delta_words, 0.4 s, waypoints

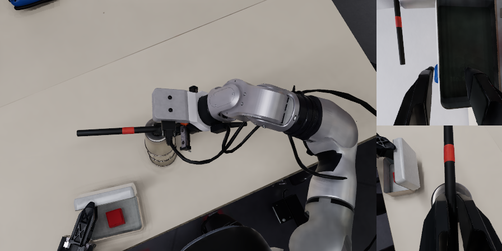R -50 741 220, -74 67 -6, -6 2 100, 11. L -183 850 95, 31 -11 95, -5 99 13, 31. Camera 939, 0 96 29, 100 0 0

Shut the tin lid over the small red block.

R left 2 down 4 away 2 tipaway 1 open 21 L right 4 up 6 away 22 tipnear 24 ccw 1 tipright 6 open 1
